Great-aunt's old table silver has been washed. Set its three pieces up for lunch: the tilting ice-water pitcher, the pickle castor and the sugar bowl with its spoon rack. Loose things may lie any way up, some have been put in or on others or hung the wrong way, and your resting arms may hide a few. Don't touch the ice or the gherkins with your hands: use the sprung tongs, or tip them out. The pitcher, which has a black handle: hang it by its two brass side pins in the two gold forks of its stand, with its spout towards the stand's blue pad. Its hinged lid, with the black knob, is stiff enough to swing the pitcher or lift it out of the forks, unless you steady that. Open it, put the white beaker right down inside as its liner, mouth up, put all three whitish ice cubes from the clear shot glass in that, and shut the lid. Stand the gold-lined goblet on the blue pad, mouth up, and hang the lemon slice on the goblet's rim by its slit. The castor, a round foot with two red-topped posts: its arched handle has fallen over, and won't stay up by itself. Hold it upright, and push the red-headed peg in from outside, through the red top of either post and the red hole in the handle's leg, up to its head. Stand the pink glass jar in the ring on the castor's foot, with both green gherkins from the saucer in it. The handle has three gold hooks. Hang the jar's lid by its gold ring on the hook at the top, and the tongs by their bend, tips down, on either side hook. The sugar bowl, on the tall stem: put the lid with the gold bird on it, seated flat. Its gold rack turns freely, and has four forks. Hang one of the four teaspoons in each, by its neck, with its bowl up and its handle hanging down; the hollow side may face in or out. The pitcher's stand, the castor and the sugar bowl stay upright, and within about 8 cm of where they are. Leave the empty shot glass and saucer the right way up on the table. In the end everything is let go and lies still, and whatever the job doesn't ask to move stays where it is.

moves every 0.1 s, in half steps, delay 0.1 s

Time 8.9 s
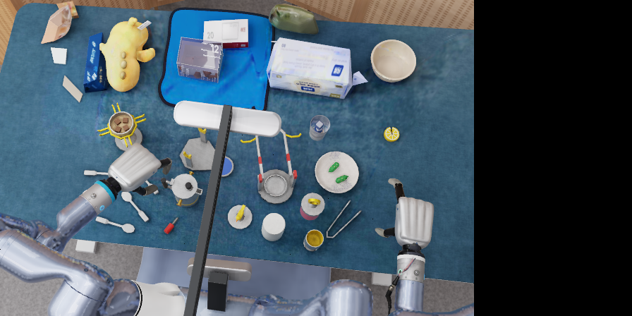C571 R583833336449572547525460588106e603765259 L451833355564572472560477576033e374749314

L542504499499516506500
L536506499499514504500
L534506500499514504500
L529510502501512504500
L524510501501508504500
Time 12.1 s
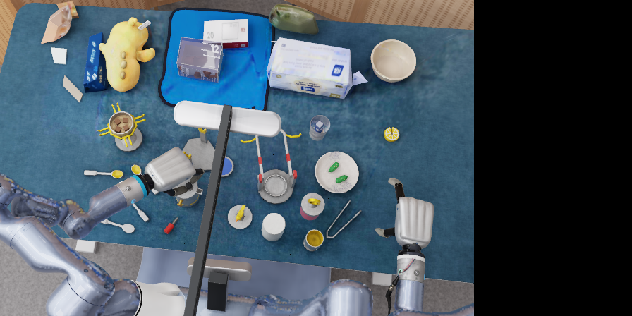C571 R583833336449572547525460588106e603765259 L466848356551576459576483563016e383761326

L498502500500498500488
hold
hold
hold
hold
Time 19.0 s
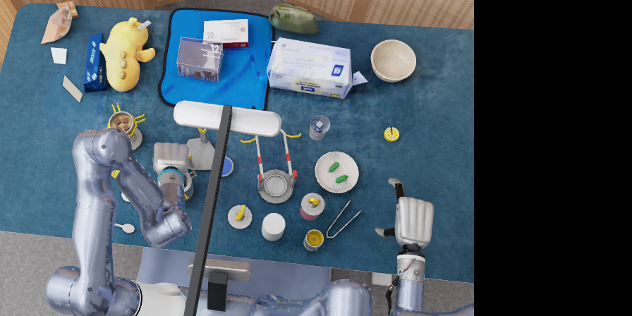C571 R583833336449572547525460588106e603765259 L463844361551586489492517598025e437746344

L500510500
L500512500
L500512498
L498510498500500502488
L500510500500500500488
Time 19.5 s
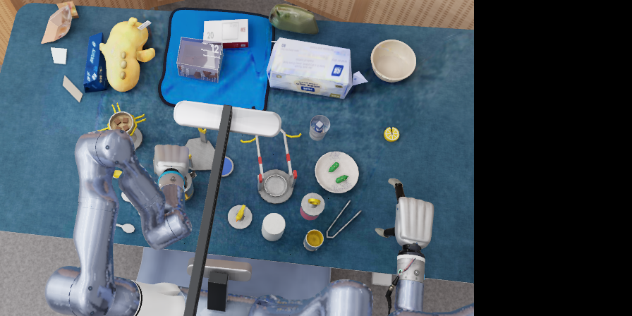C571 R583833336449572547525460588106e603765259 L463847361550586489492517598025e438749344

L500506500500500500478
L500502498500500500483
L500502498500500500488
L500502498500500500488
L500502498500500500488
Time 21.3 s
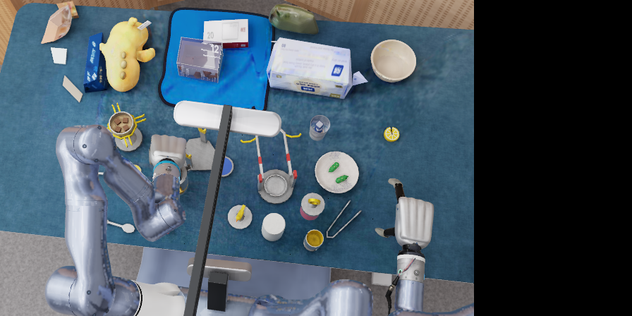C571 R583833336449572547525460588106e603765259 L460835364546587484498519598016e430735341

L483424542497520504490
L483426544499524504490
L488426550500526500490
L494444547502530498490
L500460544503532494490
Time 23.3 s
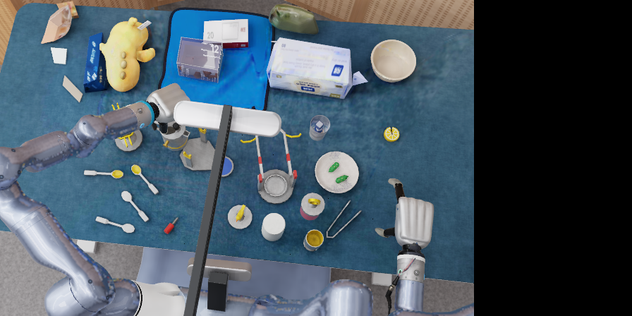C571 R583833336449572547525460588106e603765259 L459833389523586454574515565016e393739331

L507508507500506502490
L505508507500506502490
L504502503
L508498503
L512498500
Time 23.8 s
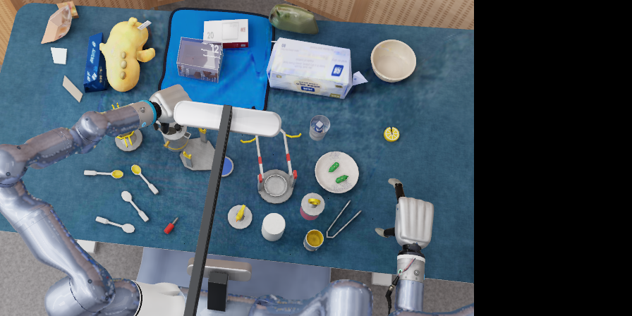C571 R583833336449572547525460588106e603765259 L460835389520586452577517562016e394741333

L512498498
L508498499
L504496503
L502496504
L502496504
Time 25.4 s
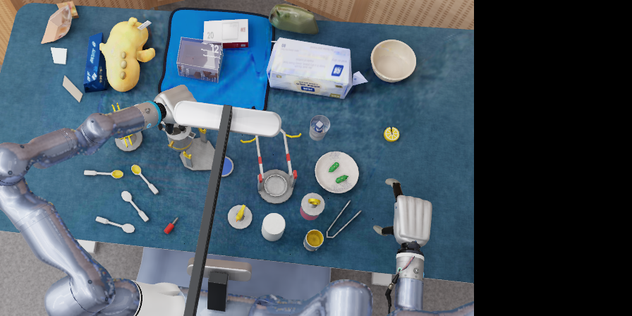C571 R580834337445571544525463590094e604764261 L464835388520586453577516562016e395740334

R438506534485484526488 L528504482500502500490
R455502526488488518495 L517504490
R457502526488492514487 L513506490
R446500533484494516486 L513506492
R432498537484492518495 L517508488
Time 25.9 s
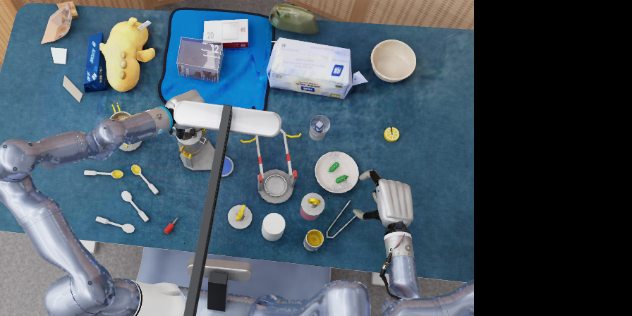C571 R567835345429564530521479596065e605759270 L470835385520586453577515561016e398740335

R434496537484494514487 L511510491
R434498537481498512486 L507514493
R432494537479498513495 L503516496
R453494524487498510500 L501512496
R453494524487500508487 L500512498
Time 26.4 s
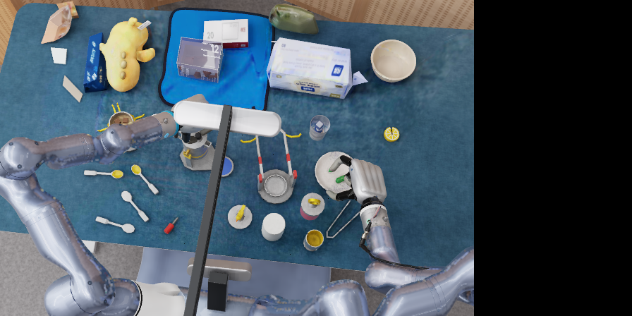C571 R551835353421558518519496598047e603755284 L473837383520586453578515561016e400742336

R445498531483502506487 L498514498
R426490538481500510495 L498516498
R451494524487500508500 L496510502
R452494522487500506500 L498510500
R443498529482502504500 L498510500
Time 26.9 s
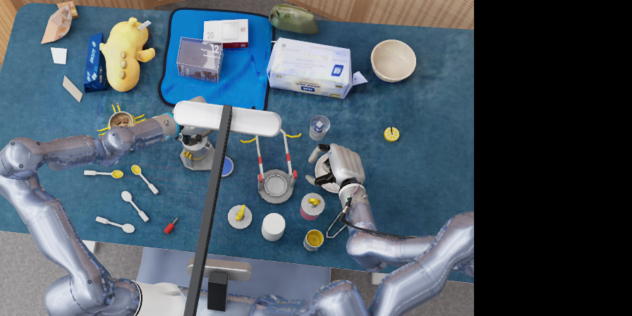C571 R539834360418556511520511597033e597752298 L473839383520586453577516561016e400744337

R428492537483500506500 L498512500
R453496524489502505500 L500508500
R454498522493502507500 L500506500500500498514
R443500527491504507500 L498504500500500498507
R431496531491504509500 L498502498500500500505
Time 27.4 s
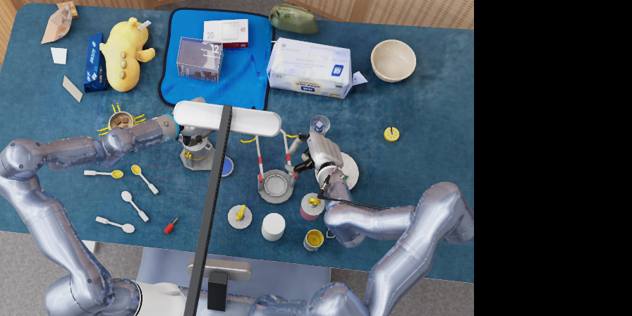C571 R526834367415553506522524595033e587748311 L473841383521586453578515561016e399746337

R431500527495504511500 L500498500500500500516
R433506527499506510500 L500496500500500500516
R450506518499504508500 L500498498500500500509
R451506514505506509500
R443510515512510513500
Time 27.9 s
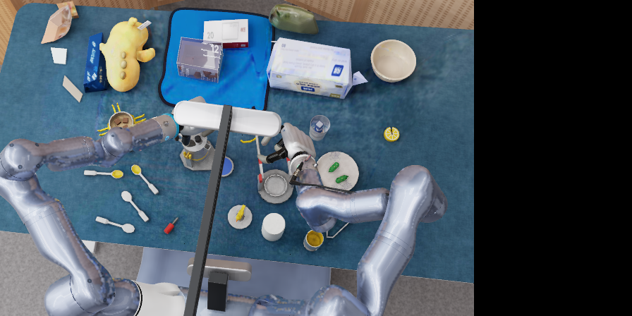C571 R511834373412546509524528593033e577754320 L473840383521586453578515561026e399745337

R435516508520510514500
R442518507524510513500
R454522500522510513500
R460522501522510511500
R464520501519508510500
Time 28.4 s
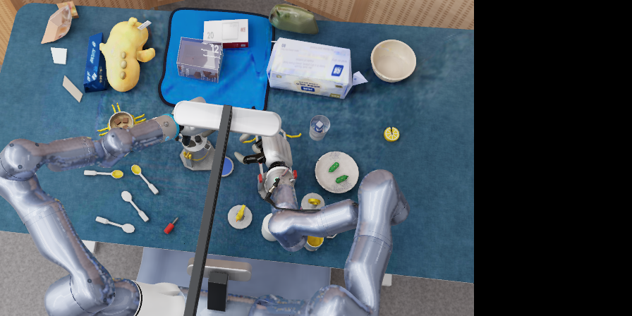C571 R497837376408532524530514594033e567774324 L473840383521586453578515561026e399745337

R468518500515508508500
R484512500508504503500
R484510500506502503500
R484508504509504505500
R484510500506502503500
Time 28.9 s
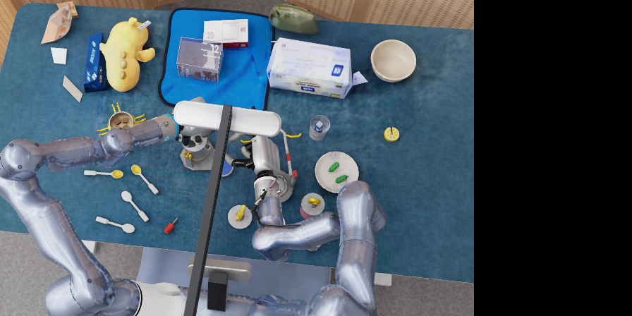C571 R491840377408523532534505594033e559787322 L473840383521586453578515561026e399745337

R488508502504502501500
R488506502504502501500
R486506502504502503500
R490504501
R492506501
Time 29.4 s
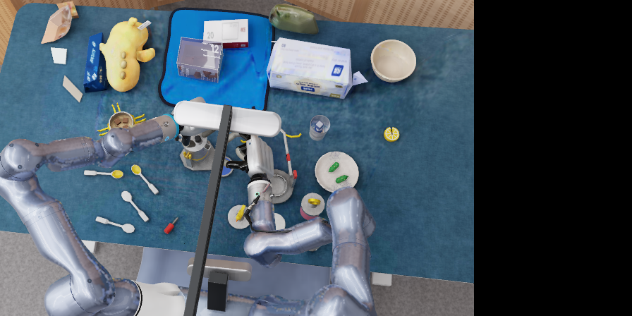C571 R488842377408520534535503593033e554791320 L473840383521586453578515561026e399745337

R488506502504502501500e478502505
R488504502e476502505
R494506499
hold
hold
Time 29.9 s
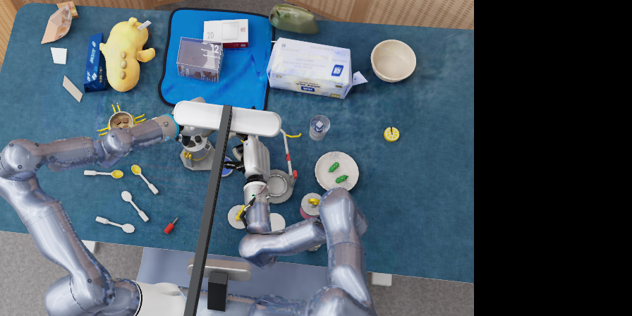C571 R486843377408518536536501593033e551792320 L473840383521586453578515561026e399746337

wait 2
R488506502 L498500500508494503500
R478510505502500498500 L498500500517488506500
R475512507 L500500502523486507500
R479512509 L501498506525484509500
R489508505 L501496504515490504500
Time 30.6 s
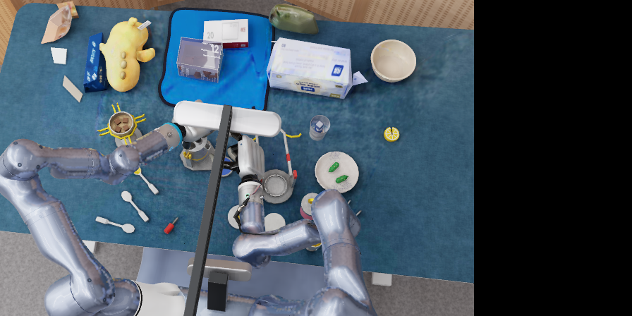C571 R482845378409519536536500593033e547793320 L472841383521591465572510569026e400748338

R488508503e481494506 L500498502515490504500
R489508505e479492507 L497500504519486508500
R490506503 L502502498513492506500
R492506503 L498498502515492504500
R490508503 L496498502517490506500
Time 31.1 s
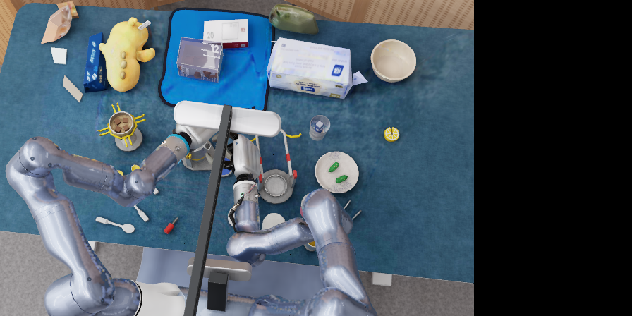C571 R480847379409519536536500593033e543793321 L473841383519596480565503576026e405753341

R488508503 L502502498515490506500
R492502501 L500500502519488508500
R498500500e489488509 L500500500523486507500
Re489486509 L500500498525484507500
L498498500525484509500
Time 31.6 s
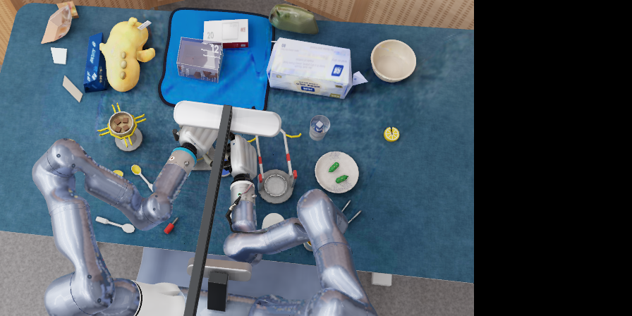C571 R478848380408518536536500593033e540793321 L472841383515599498556493583026e414764343

L498498502523484509500
L500498502521486507500
R498500502500500500484 L498502502513492504486
R496502502500500500484e487490506 L499504504504498501486
R496502502500500500481e487490506 L497502506502500502477
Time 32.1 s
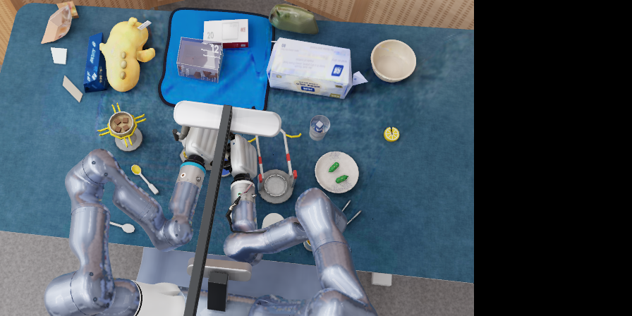C571 R478849380408518536536501593015e540792321 L472841383510598515547483586018e426776343

R498502500500500498487 L498502502500500502484
R500500502500500500491 L498502502500500502489
R500500502500500500491 L498502502500500502489
R500500502500500500491 L498502500500500502489
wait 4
L496496501493500489490
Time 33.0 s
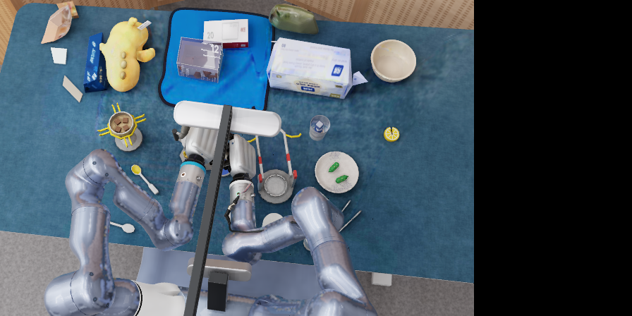C571 R478849380408519536536501593014e538791322 L472841383509598515547482586015e425776343

L494490503487500475490
L491486505482498468490
L491484505482498466490
L489484505481498464490
Re491490505 L489484505481500464490
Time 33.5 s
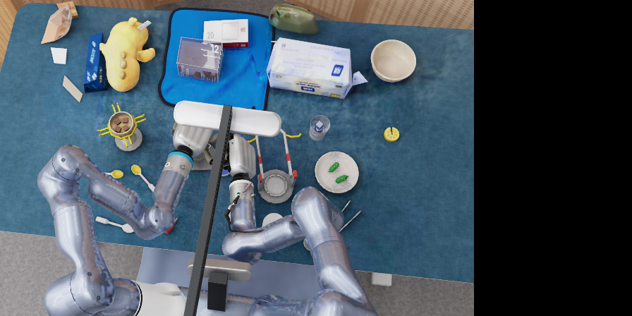C571 R477849380408519535536500593014e538791322 L471839384532595502543483589015e411769342

Re489488507 L487486508482500466490
L487486508482500466490
L487488508482500466490
L485488508482500466490
L485490508484500468490
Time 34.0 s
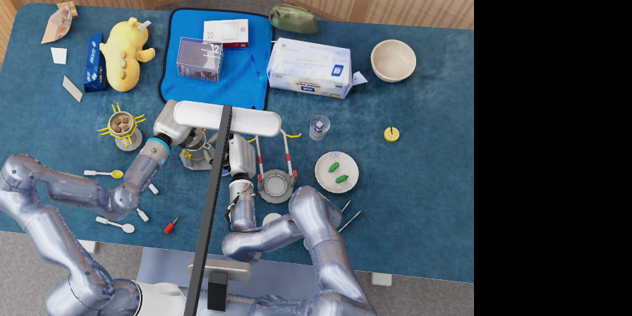C571 R477848380408519535536500593014e537790323 L468836385560579487538486592015e392762334

L483490508484502468490
L483492510482502466490
Re489490505 L481494510482502468490
Re489488505 L481496508484500468490
L481498508484500468490
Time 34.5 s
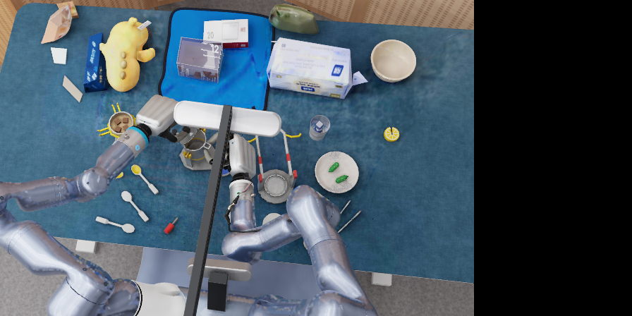C571 R477848380408518536536500593014e536789323 L465834387581553475534491593015e380765321

L481498510484500468490
L481500508484500468490
L481502508482500468490
L479502509482500468490
L481504508482500466490
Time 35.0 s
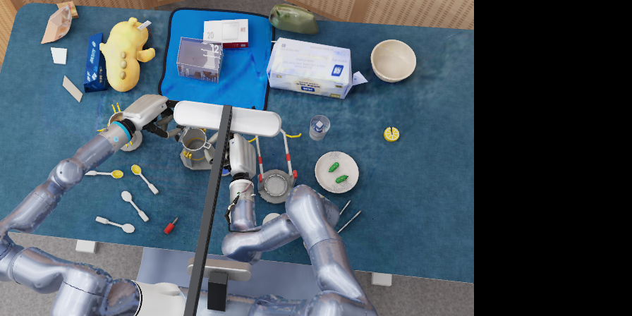C571 R478848380408519536536500593014e535788323 L461834389592522469533496594015e378788306

L481506508482498466490
Re488490503 L481508508482498468490
Re489490505 L483508508482500470490
L489508505487500479490
L491508505490500481490
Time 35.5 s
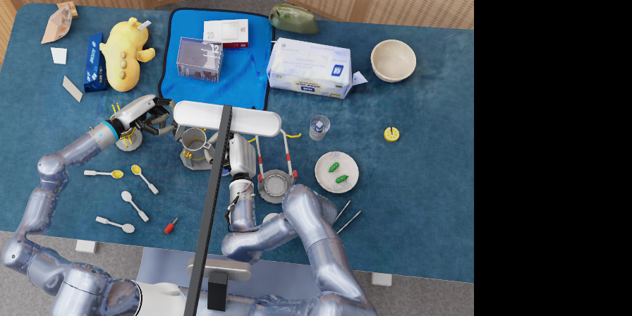C571 R478848380408518536536500593014e534787324 L458835391594490468532502595015e387801305

L489510505487500477490
R500502498500500500514 L492508503492500485490
R500502498500500500507 L496506501
R500502498500500500505 L498506500
L498506500
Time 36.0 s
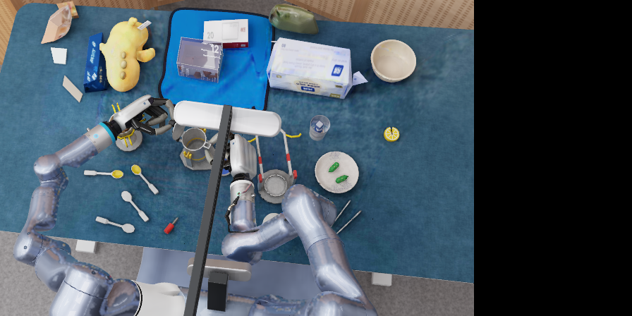C571 R478849380409519536537501593015e534787324 L456835392592476469533503594015e392802309

R496492502 L498506500
R496494502 L498506500
R500494500500500500517 L498506500
R504494499500500500517 L498504500
R504496499500500500511
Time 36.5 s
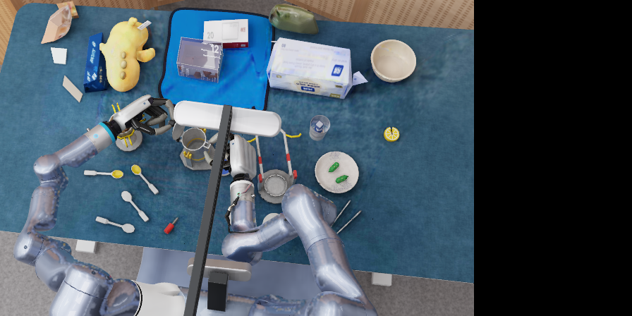C571 R478849380409519536536501593022e534787324 L456836392592476469533503594015e392802309

R502498502500500500505
hold
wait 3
L502500500501500506490
L504498498503500510490
L504500498505500509490
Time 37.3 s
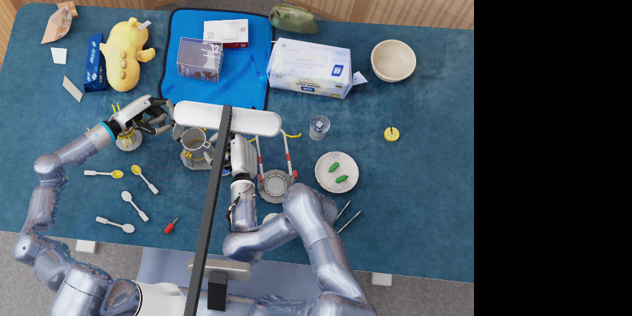C571 R478848380409519536536501593026e534787324 L456836392593479469533504594015e391802308

L502500498505500509490
L500500498503500506490
hold
hold
hold
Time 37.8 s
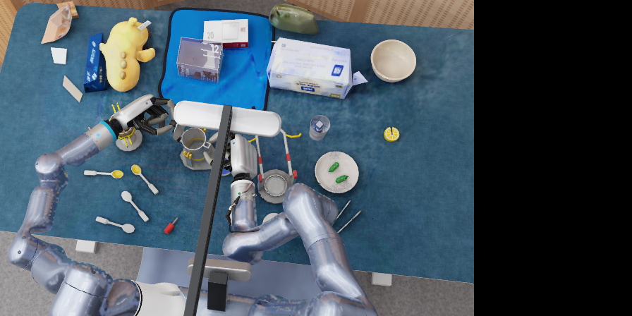C571 R478848380409519536536501593026e534786324 L457835392594485468533502595015e389802307

R500498500497500494500
R500494502495498489500
R497490504493498489500
R497492504493500489500
R494498503497500494485
R492500503500500498485
